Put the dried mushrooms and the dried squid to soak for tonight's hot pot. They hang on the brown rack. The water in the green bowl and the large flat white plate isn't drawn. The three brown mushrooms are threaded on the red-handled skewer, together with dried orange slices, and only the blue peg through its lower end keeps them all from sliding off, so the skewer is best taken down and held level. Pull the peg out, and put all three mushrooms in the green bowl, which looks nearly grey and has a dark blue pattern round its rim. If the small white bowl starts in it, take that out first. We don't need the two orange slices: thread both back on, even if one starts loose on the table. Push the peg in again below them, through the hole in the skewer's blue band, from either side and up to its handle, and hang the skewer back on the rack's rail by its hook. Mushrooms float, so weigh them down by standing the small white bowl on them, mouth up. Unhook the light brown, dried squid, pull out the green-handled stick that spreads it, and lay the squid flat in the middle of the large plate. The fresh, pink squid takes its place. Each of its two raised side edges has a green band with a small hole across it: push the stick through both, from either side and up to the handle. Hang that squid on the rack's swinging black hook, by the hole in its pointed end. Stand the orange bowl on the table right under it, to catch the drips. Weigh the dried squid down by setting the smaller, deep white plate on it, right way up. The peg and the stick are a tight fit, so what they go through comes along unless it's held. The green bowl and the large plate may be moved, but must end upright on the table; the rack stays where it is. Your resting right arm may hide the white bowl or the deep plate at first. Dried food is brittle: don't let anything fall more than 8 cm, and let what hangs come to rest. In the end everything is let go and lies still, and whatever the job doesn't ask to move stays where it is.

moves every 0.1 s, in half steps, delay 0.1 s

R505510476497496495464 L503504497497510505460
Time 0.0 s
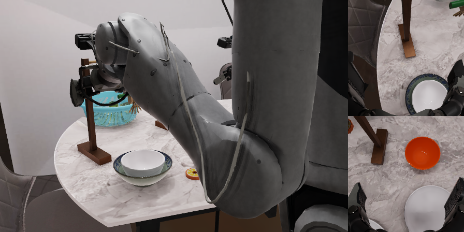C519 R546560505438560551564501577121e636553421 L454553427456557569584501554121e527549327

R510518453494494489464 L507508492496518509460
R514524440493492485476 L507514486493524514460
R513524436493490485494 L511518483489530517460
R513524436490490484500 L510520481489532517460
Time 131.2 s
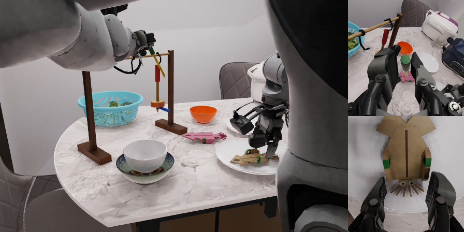C519 R568601442488599501472496596066e648525470 L486521451528508596591465476013e467499313

hold
hold
hold
hold
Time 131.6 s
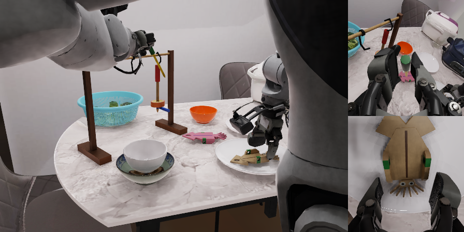C519 R568601442488599501472496596073e648525470 L486521451528508596591465476013e467499313

R502486500
R504470499
R504450501
R505442503
R484462522500506502512
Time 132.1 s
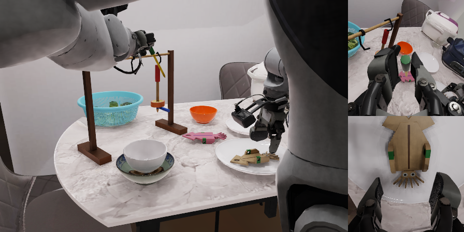C519 R570594442489599500472497596073e648523471 L486521451528508596591465476013e467499313

R463484539500510500512e468486523
R451494549502514500507e455490526
R444492553502514502500
R445494551500514500500
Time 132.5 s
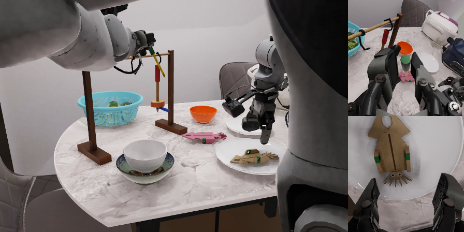C519 R565591447489599501478497597085e644521474 L486521451528508596591465476013e467499313

R445494551500512500500
R445494551500512500500e451488521
R445494549498514500500e450482523
R446494555500514500500
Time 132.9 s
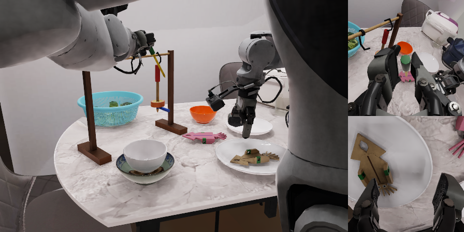C519 R553590458490600500488499599085e635521477 L486521451528508596591465476013e467499313

R446494553500514500500
R447494548500514500500
R445494549500514500500e446478516
R450494544500512498500e449472519
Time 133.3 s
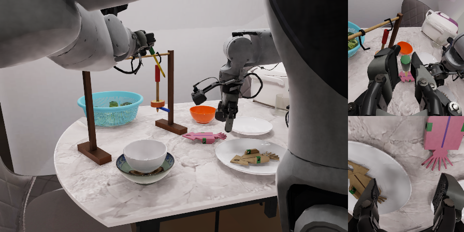C519 R543589467491600500498500600085e626520479 L486521451528508596591465476013e467499313

R458492544502510500500
R466494532500508500500
R481498516
R483496514500504500500e480474512
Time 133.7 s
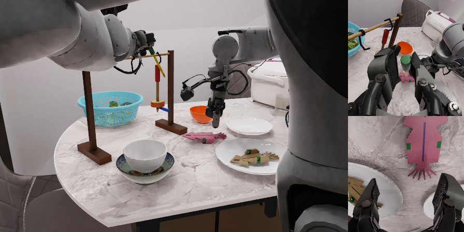C519 R536589475492600500505500600085e618516481 L486521451528508596591465476013e467499313

R483498514e479470515
R483496524502504500500
R487498515
R488498511500504500500
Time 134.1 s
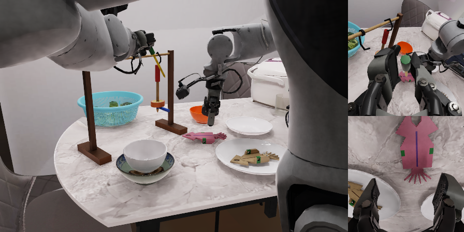C519 R533588477492600500507500600085e615512483 L486521451528508596591465476013e467499313

R488498511e485478507
R488498511e484474510
R489496517502502500500
R491496508
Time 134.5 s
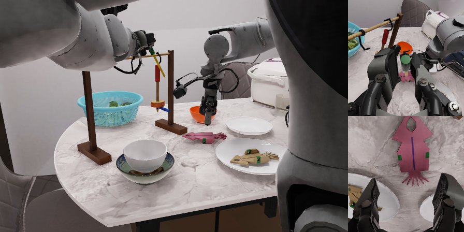C519 R531588479492600500509501600085e613510483 L486521451528508596591465476013e467499313

R497498503
hold
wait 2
R511514504502496500500
R524526507502490500500
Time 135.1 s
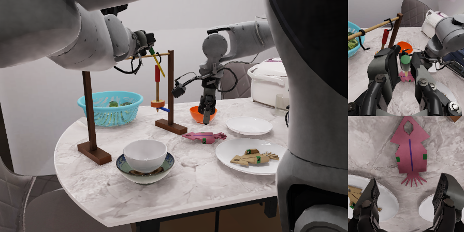C519 R530588480492600500509501600085e612510484 L486521451528508596591465476013e467499313

R535540509500488498500
R533542509500488498500
R522528507500494498500
R513526503e500494502
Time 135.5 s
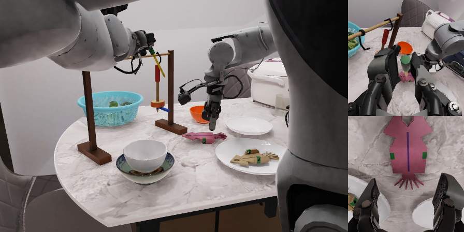C519 R535595481492600500501500600085e615511484 L486521451528508596591465476013e467499313

R507528503500498500500e496496501
R507528505
R503518503
R504518499
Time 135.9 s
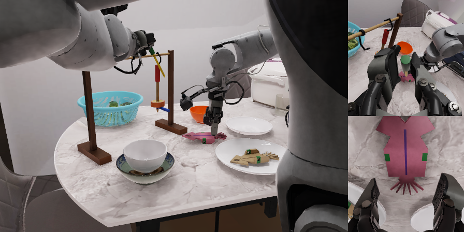C519 R536599482492600499500501600085e615511484 L486521451528508596591465476013e467499313

R502518498
R500518498
R500518498
R500516498
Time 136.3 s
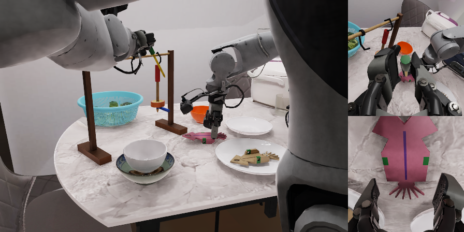C519 R536602482492600499500501600085e614512483 L486521451528508596591465476013e467499313

R502516498
R500510498500498500460
R502506498500498500460
R500502498500500500473
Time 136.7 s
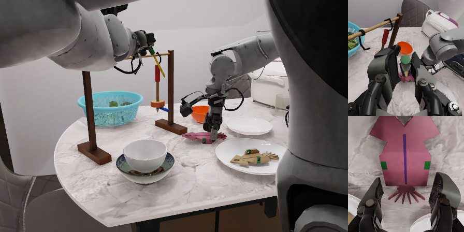C519 R536604482492600499500501600073e614512483 L486521451528508596591465476013e467499313

R502502500500500500486
R502502500500500500485
R502502500500500500485
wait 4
R502472498
R500442498
R495450503
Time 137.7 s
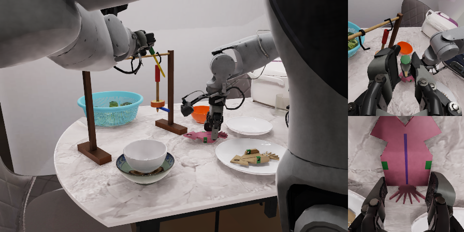C519 R537602481493600499499501600060e615512483 L486521451528508596591465476013e467499313

R483454496494510510490
R480446482487522515490
R473448479484526520490
R473464477484526520490
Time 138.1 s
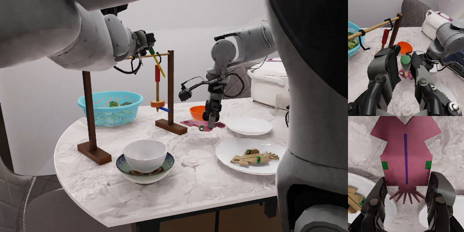C519 R533591479485599494509507599060e618509484 L486521451528508596591465476013e467499313

R476472474483526518490
R474472473481526518490
R474472473482526520490
R476472473482526520490
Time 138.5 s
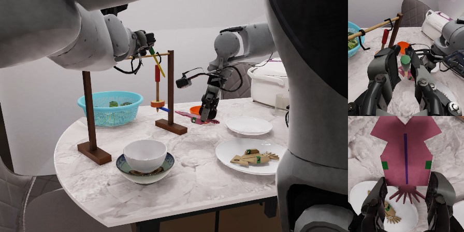C519 R527585474470594486526522594060e623511484 L486521451528508596591465476013e467499313

R476472473481526518490
R474472475483528518490
R474470473482528520490
R475472471482526520490
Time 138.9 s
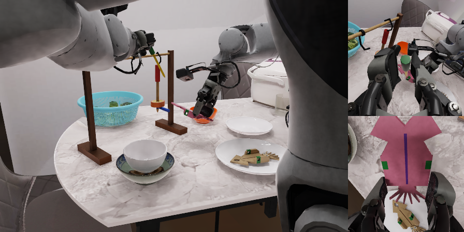C519 R521579468453587483540538584060e628515482 L486521451528508596591465476013e467499313

R478474472481526518490
R475472471481526518490
R476472473481526518490
R475472471481526518490
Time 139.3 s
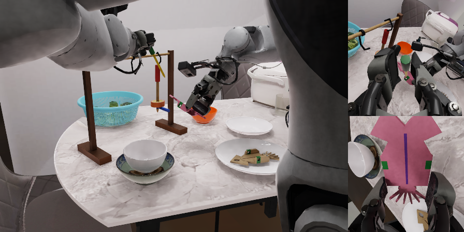C519 R517575464440578483548552571060e632519479 L486521451528508596591465476013e467499313

R475472469482526520490e517546464
R474472465482524520490e513550458
R474472465480524519490
R472470465480526519490
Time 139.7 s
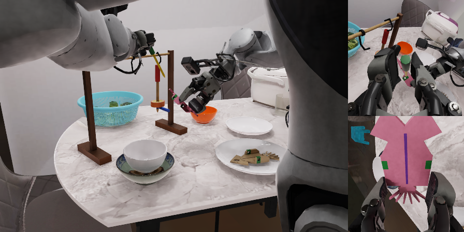C519 R511568458425566488552568552060e636528471 L486521451528508596591465476013e467499313

R472470467480526521490
R474474465482524520490
R484484475488514511490
R487484476488510509490 L495506497502502498490
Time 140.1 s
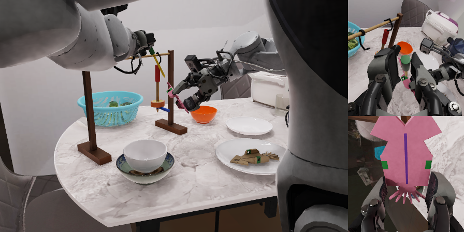C519 R505563453416554495550580534060e636536463 L486521451528508596591465476013e467499313

R485480487490514512490 L491510496503506497490
R486482481490512512490 L487514497
R488486482491510508490 L489512498502502498490
R492490490495506505490 L495508497
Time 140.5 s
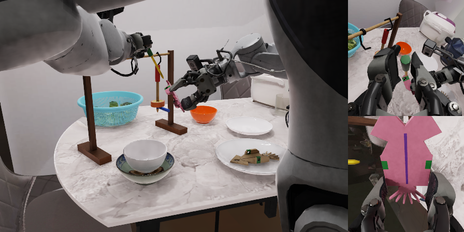C519 R503561451412548500547585525060e636541457 L484522450531506595589464473013e467500313

R494494493 L493512497502502498490
R498496498 L493512495502504498490
R498496500 L491514496502504498490
R498496500e501492512 L489514496503504497490
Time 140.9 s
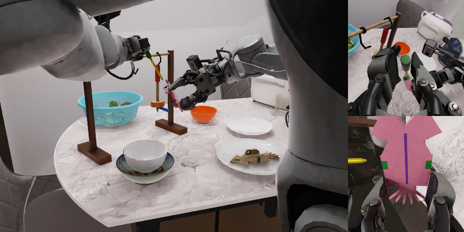C519 R502560449412547500546586522060e635542456 L483523450534504594588463470013e467501314

R498496500e501492512 L491512498
L496508499
hold
hold
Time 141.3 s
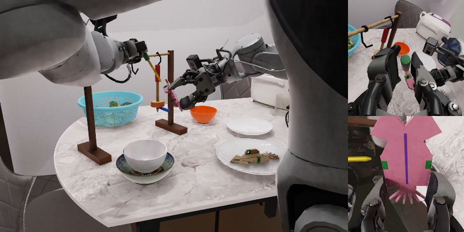C519 R502560449412547500546586522060e635541457 L482525449535503594587463468013e467502314

hold
hold
hold
hold
hold
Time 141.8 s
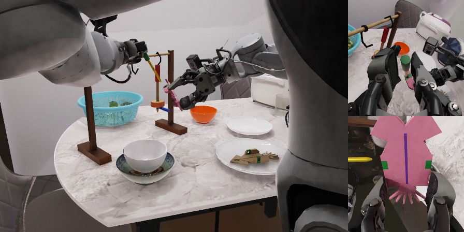C519 R502560449412547501546586522060e635541457 L482525449535503594587463468013e467502314

L502506500502500498490
L504510499503500495490
L504516501
L505514503502500498490
L505510503
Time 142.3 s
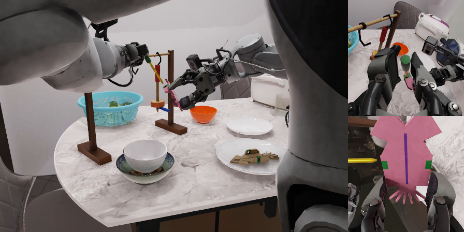C519 R502560449412547500546586522060e635541457 L483526449535501594587462468013e468503315

L505512503
L505512503
L503512503
L503512503
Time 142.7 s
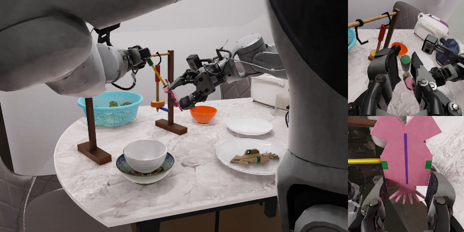C519 R502560449412547500546586522060e635541457 L484528450536500593586461467013e468505316

L503512505
L505512503
L505512503
L505514503
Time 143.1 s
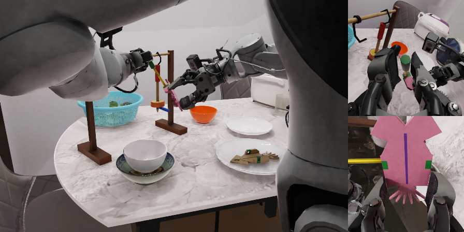C519 R502560449412547501546586522060e635541457 L486531450535500593586461467013e468506317

L503512503
L503512503
L503512505
L503512505
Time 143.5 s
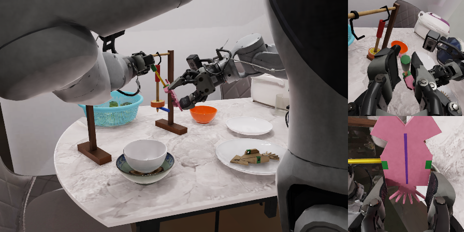C519 R502560449412547500546586522060e635541457 L487533451536500593586461467013e469507317

L503512503
L505512503
L505512503
L503512503
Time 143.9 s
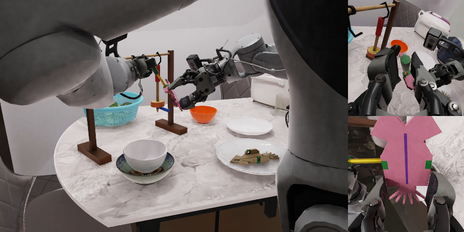C519 R502560449412547500546586522060e635541457 L488535452535500593586461467013e469509318

L503512505
L503512505
L505512503
L505512503
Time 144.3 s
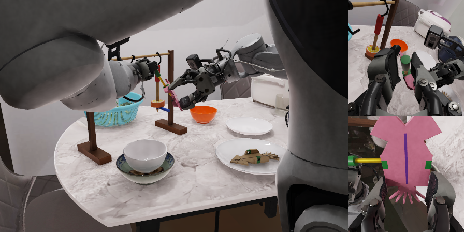C519 R502560449412547501546586522060e635541457 L489537452536500593586461467013e469510319

L503512503
L503510503
L505512503
L505512503
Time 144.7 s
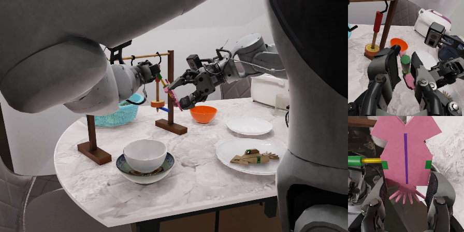C519 R502560449412547501546586522060e635541457 L490539453535500594586461467013e470511320

L503512503
L503512505
L503512505
L505512503
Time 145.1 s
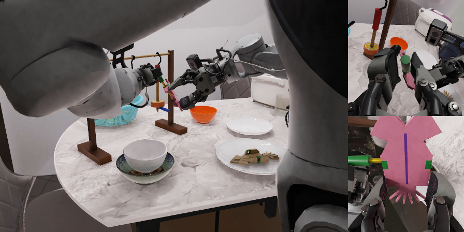C519 R502560450412547501546586522060e635541457 L491541454535500594586461467013e470512321

L507512503
L507514503
L507514505
L505514505
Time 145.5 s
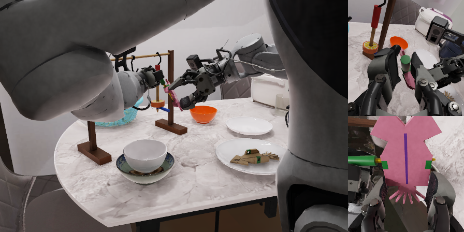C519 R502560450412547501546586522060e635541457 L493543454535500594586461467013e471514322

L505512503
L502506502
hold
hold
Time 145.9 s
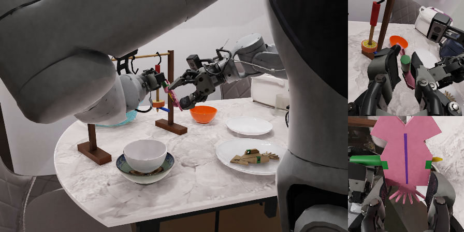C519 R502560449412547500546586522060e635541457 L493545455535500594586461467013e471515323

hold
L500502500500500498522
L500502500500500498522
L500502500500500500518
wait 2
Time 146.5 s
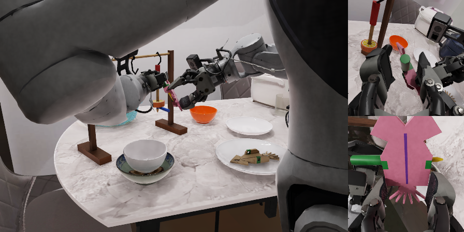C519 R502559449412547500545586522060e635541457 L494545455535500594586461467034e471514322

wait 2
L485480489
L472460475
L461450463
L464454459
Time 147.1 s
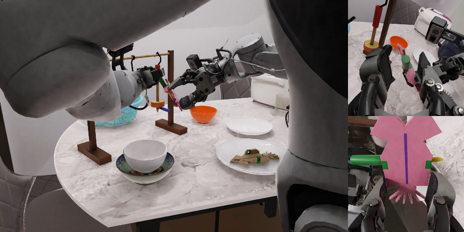C519 R502559449412547500545586522060e635541457 L490541451535500594586460467034e470511319

R499502504510500500490 L471474449
R495502507521498502490 L477486442
R491500508529498504490 L483498438
R490500510535498503490 L483500438
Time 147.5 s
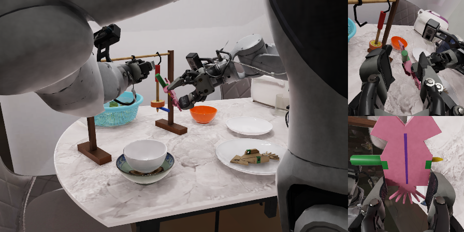C519 R501560450411545505545584531060e634540458 L485536441535499594586461467034e470503311

R490502508537498502490 L482500436
R488502509539498502490 L482502436
R488502509539500502490 L490502463
R486500509539500502490 L497502488
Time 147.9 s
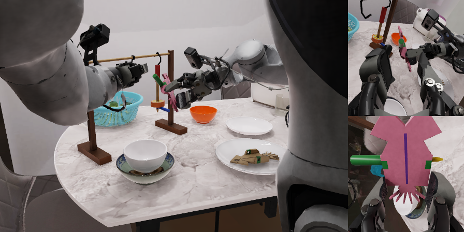C519 R499560453410541517543573554060e632539461 L481536429535499594586461467034e471497303

R485500507537502502490
R486500509537504500490
R485502507536504498490
R481500508536506498490
